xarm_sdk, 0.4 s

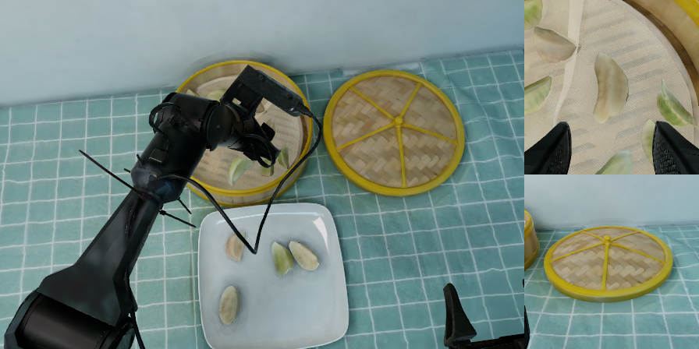R 181 -295 168, 97 -2 -22, -2 -100 -1, 99. L 482 -24 109, 34 -33 -88, -71 -70 -2, 43. Camera 149 8 773, 36 -5 -93, -14 -99 0
right.set_servo_cartesian([181.3, -294.9, 168.2, -176.8, -77.0, -4.3])
right.set_gripper_position(850)
left.set_servo_cartesian([482.2, -23.9, 109.4, -179.0, -28.4, -46.0])
left.set_gripper_position(372)

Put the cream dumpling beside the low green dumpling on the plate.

right.set_servo_cartesian([181.3, -294.9, 168.3, -177.2, -77.0, -3.9])
left.set_servo_cartesian([492.2, -34.2, 86.3, -179.0, -28.5, -46.1])
left.set_gripper_position(371)
